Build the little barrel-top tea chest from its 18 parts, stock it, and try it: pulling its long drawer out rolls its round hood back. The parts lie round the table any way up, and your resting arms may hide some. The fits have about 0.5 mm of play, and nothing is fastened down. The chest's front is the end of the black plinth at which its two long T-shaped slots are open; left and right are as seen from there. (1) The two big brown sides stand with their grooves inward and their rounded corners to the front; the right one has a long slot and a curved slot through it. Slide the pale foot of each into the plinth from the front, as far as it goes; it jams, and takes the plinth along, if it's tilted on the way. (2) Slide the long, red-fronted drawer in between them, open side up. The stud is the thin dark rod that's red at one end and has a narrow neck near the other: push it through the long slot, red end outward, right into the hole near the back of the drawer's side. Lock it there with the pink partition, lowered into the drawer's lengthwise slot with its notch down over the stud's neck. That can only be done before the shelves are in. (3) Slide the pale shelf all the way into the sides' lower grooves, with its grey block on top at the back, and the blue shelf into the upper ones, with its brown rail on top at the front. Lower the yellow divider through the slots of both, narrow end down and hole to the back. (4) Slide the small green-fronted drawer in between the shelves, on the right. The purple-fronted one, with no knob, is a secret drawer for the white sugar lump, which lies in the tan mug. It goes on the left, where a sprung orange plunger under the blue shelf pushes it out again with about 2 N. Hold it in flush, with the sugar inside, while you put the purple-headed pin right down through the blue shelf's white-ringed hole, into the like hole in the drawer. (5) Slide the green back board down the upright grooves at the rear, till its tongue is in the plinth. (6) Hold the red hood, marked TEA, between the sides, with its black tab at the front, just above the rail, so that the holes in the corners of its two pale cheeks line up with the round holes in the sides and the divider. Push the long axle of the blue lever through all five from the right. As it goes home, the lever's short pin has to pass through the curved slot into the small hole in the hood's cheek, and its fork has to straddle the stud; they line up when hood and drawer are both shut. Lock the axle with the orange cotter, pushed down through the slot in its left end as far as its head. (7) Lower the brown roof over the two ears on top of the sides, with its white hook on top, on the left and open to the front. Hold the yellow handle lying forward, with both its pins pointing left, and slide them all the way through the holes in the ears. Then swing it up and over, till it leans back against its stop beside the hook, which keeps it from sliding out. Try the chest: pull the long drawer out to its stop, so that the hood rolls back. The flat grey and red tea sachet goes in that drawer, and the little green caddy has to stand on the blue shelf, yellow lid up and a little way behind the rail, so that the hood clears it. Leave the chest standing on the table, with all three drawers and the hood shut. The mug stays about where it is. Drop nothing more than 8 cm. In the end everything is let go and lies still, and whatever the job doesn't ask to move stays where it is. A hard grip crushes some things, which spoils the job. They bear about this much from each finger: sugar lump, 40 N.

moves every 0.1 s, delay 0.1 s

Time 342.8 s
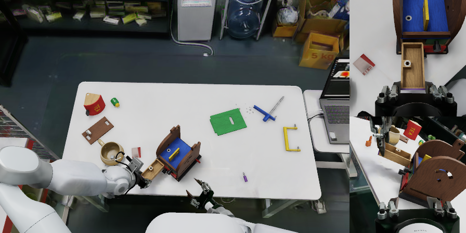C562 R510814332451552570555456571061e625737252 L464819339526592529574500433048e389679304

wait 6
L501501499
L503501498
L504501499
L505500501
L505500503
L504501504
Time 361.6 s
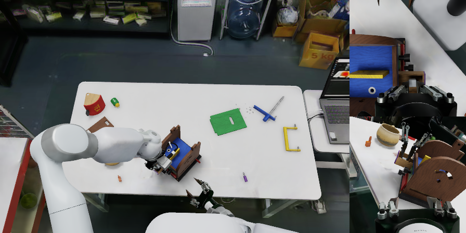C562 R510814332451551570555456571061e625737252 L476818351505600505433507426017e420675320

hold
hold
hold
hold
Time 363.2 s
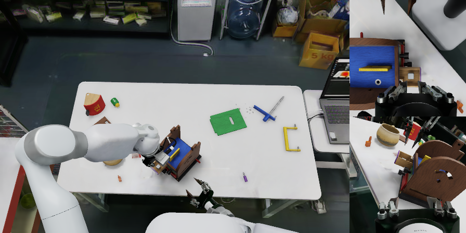C562 R510814332451551570555456571061e625737252 L475804351504600505433507426023e415666315

hold
hold
hold
hold
R515503500499504502470
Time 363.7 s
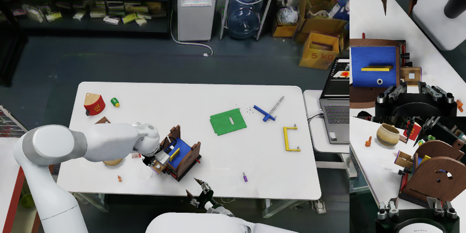C562 R510814332451551570555456571061e626736251 L475804351505600505433507426023e415665314

R530505500498509505470
R539510500497511505479
R539510500497510505495
R539509501498510504500
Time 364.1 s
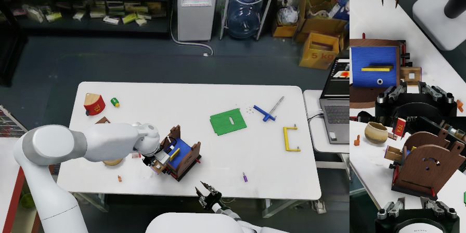C562 R522816332456549575568464564032e628732247 L475804351505600505433507426023e415665314

R539509501498510504500
R538510500497510505500
R540510500497511505500
R539509500498510504500e505490486
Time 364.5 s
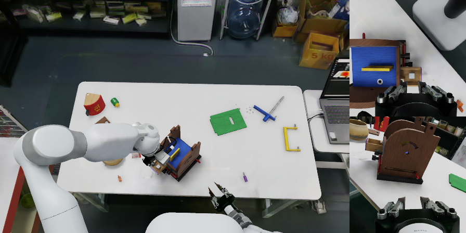C562 R535819332462549579578471555032e630728243 L475804351505600505433507426023e415665314

R539509500498510504500e504491486
R539509500497511505500
R539509500497510505500
R539508501498510504500
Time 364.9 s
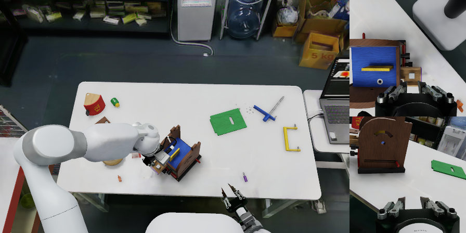C562 R552822332471549583589481542032e632723239 L475804351505600505433507426023e415665314

R539509500498510504500
R535508500498509504500
R524506500498506502500
R519504500498505502500
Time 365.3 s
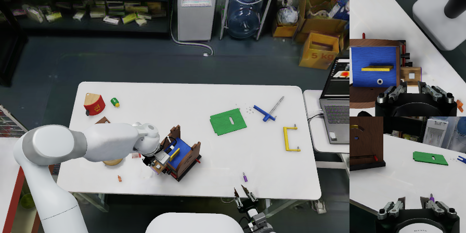C562 R564825332478549584594486532032e633720237 L475804351505600505433507426023e415665314

R518503500499505503500
R519504500499504502500
R516504499499503501500
R514502500499503501500
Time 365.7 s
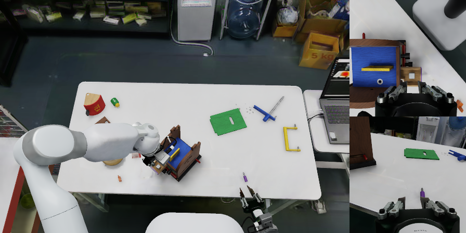C562 R571826332482550585596491526032e633719237 L475804351505600505433507426023e415665314

R511502500
R510502500500502501500
R510502500500503501500
R509502500
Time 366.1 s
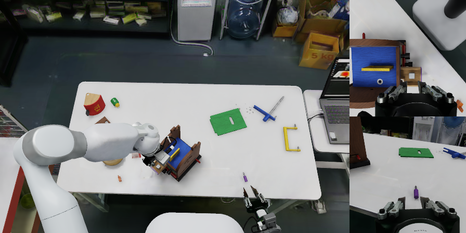C562 R574827331483550585597493523032e634718236 L475804351505600505433507426023e415665314

R509502500499502501500
R507501500
R503500500
hold
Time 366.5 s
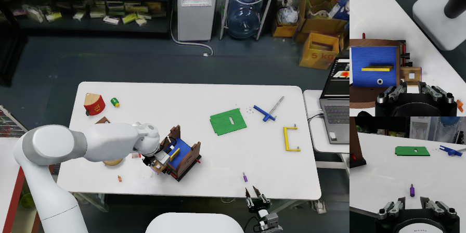C562 R576827331485551585598494521032e634718236 L475804351505600505433507426023e415665314

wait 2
R500505508
R498509515
R496508519
R497506516
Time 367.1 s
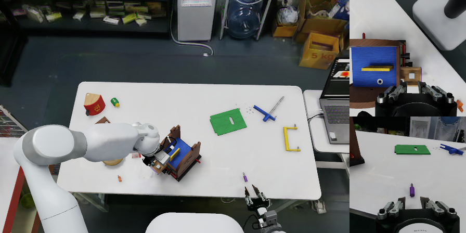C562 R576830334485551585598494521032e633720237 L475804351505600505433507426023e415665314

R498505512
R499504510
R499503509
R499501506
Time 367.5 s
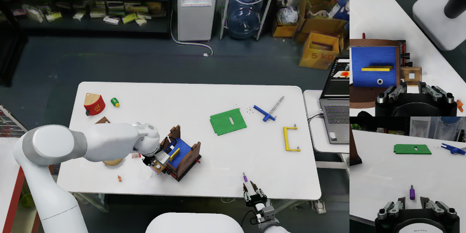C562 R575832339485551585598494521032e632724238 L475804351505600505433507426023e415665314

R499501505
R498502507
R498502507
R499501506
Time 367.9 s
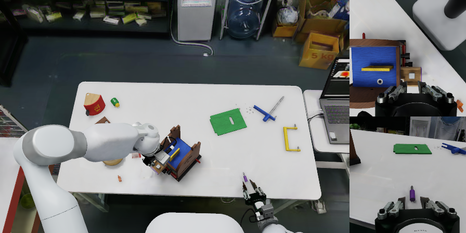C562 R575833340485551585598494521032e632725239 L475804351505600505433507426023e415665314

R500501504
R499501504
R499500503
R499500502
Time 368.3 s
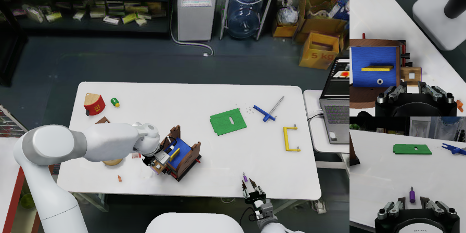C562 R575834342485551585598494521032e631726239 L475804351505600505433507426023e415665314

R500500501501500500467
R500500501501500500467
R499501501500500499479
R499501500500500499489
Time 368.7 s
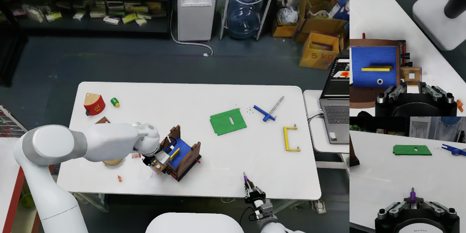C562 R575833342485550585598494521011e631726239 L475804351505600505433507426023e415665314

R500501500500500500489
R500501499500500500489
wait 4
R500488499
R500475499
R500467502
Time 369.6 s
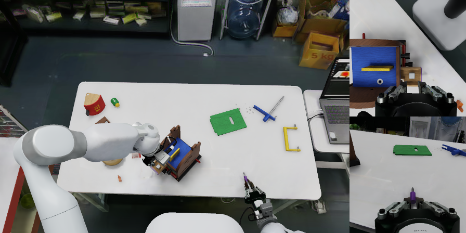C562 R575831341485551585598493521011e632724239 L475804351505600505433507426023e415665314

R499464505
R497464496502499501490
R495465487503498501490
R494467481502497500490
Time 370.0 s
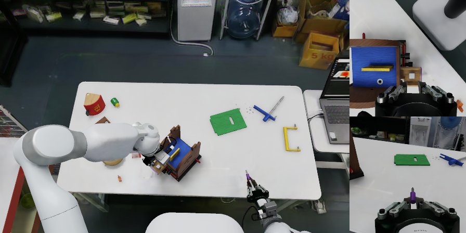C562 R574817339484549586597493522011e635713237 L475804351505600505433507426023e415665314

R495480486
R492478488502497501490
R489472485503496501490
R489469483503495500490
